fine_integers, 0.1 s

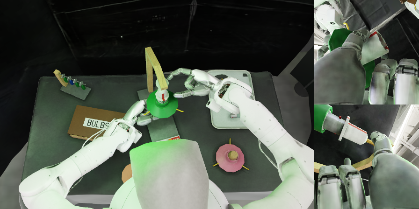R 472 -41 336, -27 94 -20, -95 -23 20, 67, tips -58 -56 200, -55 -136 200, -26 -78 97, -6 -80 91, 13 -86 81. L 460 0 178, 10 -97 -21, 98 13 -12, 40, tips -48 74 196, -48 124 197, -25 79 97, -4 81 92, 15 86 82. Camera 48 38 1169, 40 -2 -92, -3 -100 0
47235,-4078,33635,-14865,13889,14151,6689,-5752,-5648,20044,-5459,-13628,20043,-2566,-7756,9659,-557,-8040,9058,1308,-8639,8062,46019,45,17799,12016,15100,-11179,3954,-4782,7355,19605,-4836,12438,19715,-2483,7856,9724,-386,8079,9247,1478,8562,8193

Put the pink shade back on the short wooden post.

47229,-4065,33628,-14866,13873,14165,6932,-5729,-5710,20047,-5427,-13553,20045,-2561,-7749,9666,-557,-8040,9058,1299,-8654,8050,45928,275,19584,12012,15082,-11123,2709,-4782,7354,19605,-4808,12366,19705,-2480,7852,9730,-386,8078,9247,1473,8572,8184
